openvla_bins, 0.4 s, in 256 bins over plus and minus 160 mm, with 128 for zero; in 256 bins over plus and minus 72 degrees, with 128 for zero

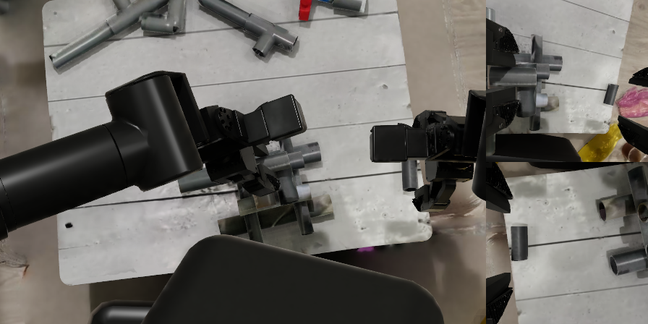R 271 11 1264, -14 17 98, 1 -98 18, 72. L 35 3 1200, 41 15 90, 24 93 -26, 25. Camera 1308, 0 -18 -98

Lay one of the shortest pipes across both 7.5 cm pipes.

128 128 131 128 128 128 227 128 128 128 128 128 128 120
